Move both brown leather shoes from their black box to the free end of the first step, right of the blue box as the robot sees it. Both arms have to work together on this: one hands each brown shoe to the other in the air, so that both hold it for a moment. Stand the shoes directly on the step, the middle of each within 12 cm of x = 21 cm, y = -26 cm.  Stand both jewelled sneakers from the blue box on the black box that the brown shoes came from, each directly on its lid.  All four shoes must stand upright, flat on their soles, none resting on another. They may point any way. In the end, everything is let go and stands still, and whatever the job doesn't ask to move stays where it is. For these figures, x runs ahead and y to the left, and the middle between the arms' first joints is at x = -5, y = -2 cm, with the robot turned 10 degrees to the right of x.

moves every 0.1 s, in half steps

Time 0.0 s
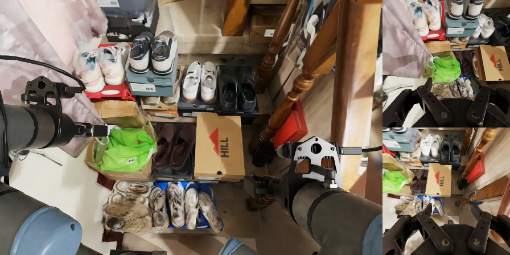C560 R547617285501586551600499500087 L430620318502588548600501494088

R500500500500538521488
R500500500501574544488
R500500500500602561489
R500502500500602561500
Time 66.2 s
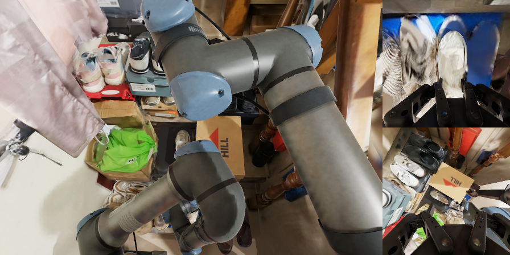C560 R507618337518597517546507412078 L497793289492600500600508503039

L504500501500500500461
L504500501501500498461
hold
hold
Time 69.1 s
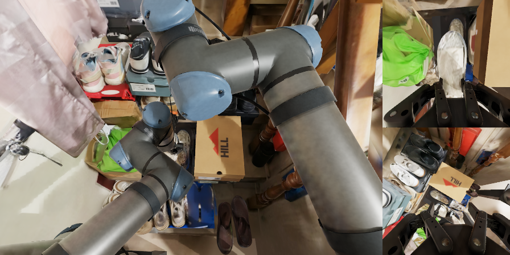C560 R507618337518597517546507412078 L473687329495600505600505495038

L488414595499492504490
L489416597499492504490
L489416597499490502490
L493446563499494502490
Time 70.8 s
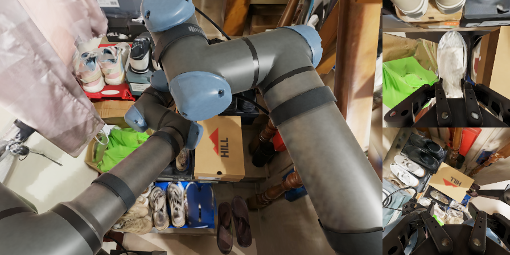C560 R507618337518597517546507412078 L472690355491600502600509498038

L477746554496508505490
L467730532496508505490
L465690512496506505490
L474624502
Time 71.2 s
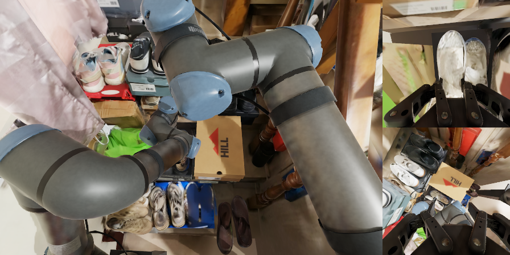C560 R507618337518597517546507412078 L466733363487599501599513493038

L485558500
L496516501
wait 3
L500504500
L500506500
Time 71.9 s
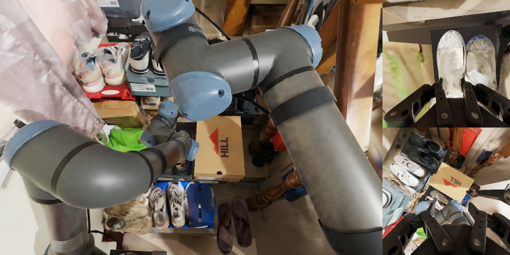C560 R507618337518597517546507412078 L465738363487599501599513493038

L500506500
L500506500
L500506500
L500506500
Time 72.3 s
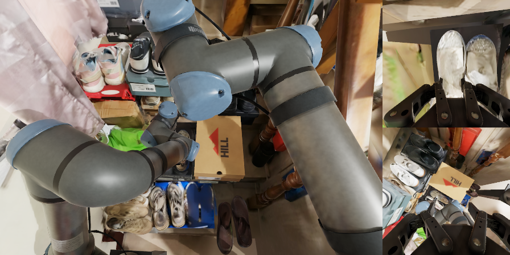C560 R507618337518597517546507412078 L465739363487599501599513493038

L500506500
L500506500
L500506500
L500506500
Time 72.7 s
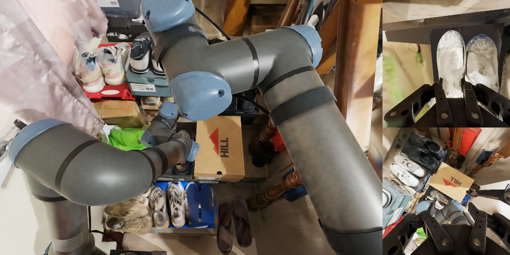C560 R507618337518597517546507412078 L465740363487599501599513493038

L500506500
L501506498
L501506498
L500506500
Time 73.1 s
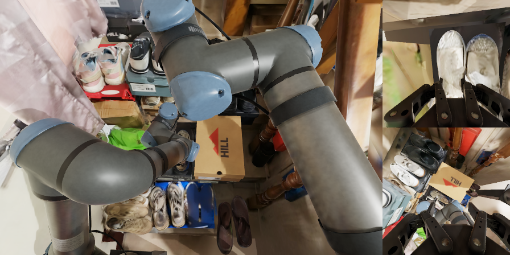C560 R507618337518597517546507412078 L465741363487599501599513493038

L500500500
L500500500
L500498500
L500496500
L500494500
L500494500
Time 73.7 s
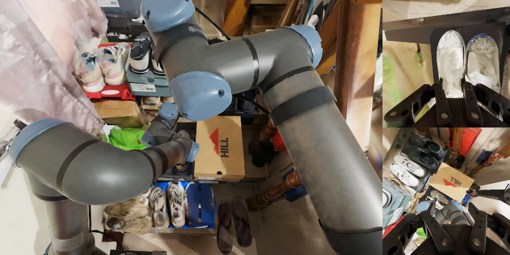C560 R507618337518597517546507412078 L465741362487599501599513493038

L502494501
L501496503
L501496503
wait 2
L501496503500500500522
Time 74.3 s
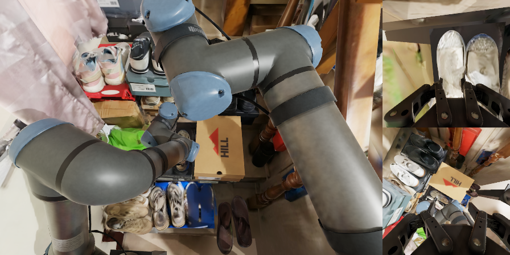C560 R507618337518597517546507412078 L465740362487599501599513493038

L502496501500500500522
L506454506500500500522
L513410512500500500516
L538390499503506499505
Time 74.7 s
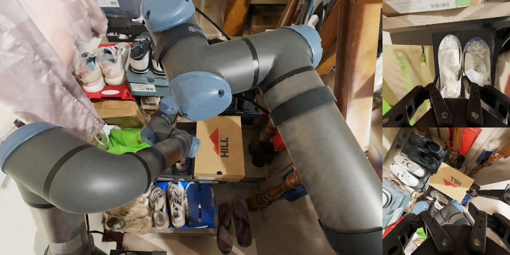C560 R507618337518597517546507412078 L467731364487599501599513493060

L560406481503510497500
L571412465500502492500
L568406464498488487500
L541436477497488489500
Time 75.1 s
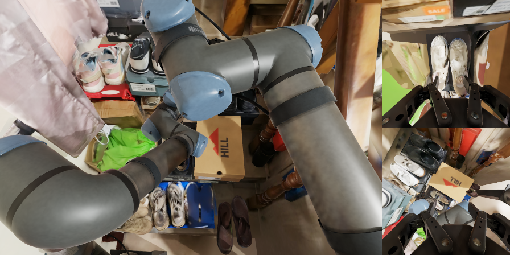C560 R507618337518597517546507412078 L477716359491600501599509493060

L518472489500494494500
hold
hold
hold
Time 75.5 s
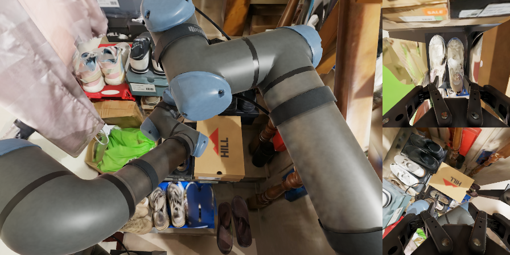C560 R507618337518597517546507412078 L479712358494600501600506495060

hold
hold
hold
hold
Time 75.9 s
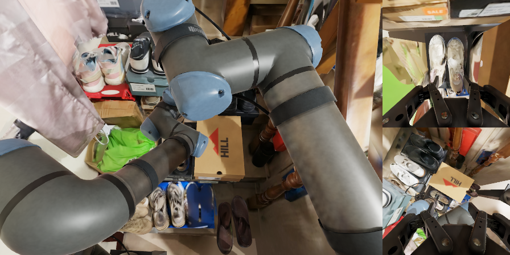C560 R507618337518597517546507412078 L479712358494600501600506495060

hold
hold
hold
hold
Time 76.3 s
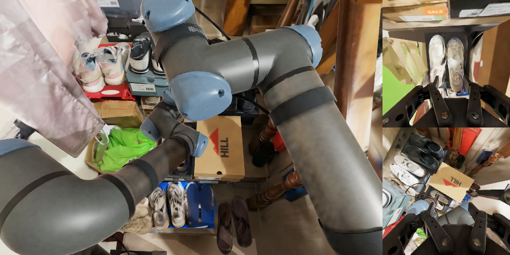C560 R507618337518597517546507412078 L479712358494600501600506495060

hold
hold
hold
